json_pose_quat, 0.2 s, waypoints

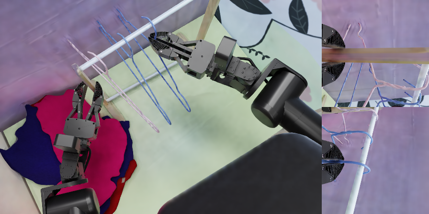R 437 -148 407, 89 46 -3, 46 -88 14, 4. L 475 50 296, 72 -69 0, -69 -72 -9, 25. Camera 155 33 968, 22 -16 -96, -59 -81 0
{"right": {"position": [0.437, -0.148, 0.407], "rotation": [0.118, -0.684, -0.217, -0.687], "gripper": 0.004}, "left": {"position": [0.475, 0.050, 0.296], "rotation": [0.235, 0.643, -0.292, 0.668], "gripper": 0.025}}

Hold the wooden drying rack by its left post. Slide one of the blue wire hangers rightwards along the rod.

{"right": {"position": [0.437, -0.174, 0.408], "rotation": [0.117, -0.684, -0.217, -0.687], "gripper": 0.000}, "left": {"rotation": [0.235, 0.643, -0.293, 0.667], "gripper": 0.000}}
